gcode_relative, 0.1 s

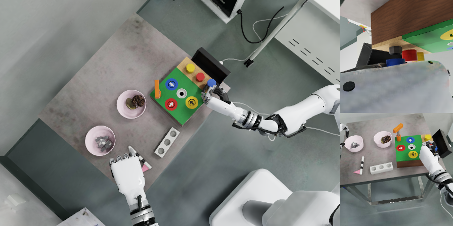R 518 -144 101, 75 -43 -50, 53 84 7, 32, tips -39 124 190, -45 173 208, -50 121 152, -70 125 143, -91 131 136. L 509 250 205, 41 -23 -88, 76 -45 47, 26, tips 22 98 202, 22 159 213, 33 118 159, 55 122 155, 77 127 151. Camera 441 145 1001, 12 -11 -99, -69 -73 0

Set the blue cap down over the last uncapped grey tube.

T1 G91 G1 X-0.9 Y1.2 Z-2.2 A0.4 B0.2 C0.4 S0.0
T2 G91 G1 X0.0 Y0.0 Z0.0 A0.0 B0.0 C0.0 S29.5
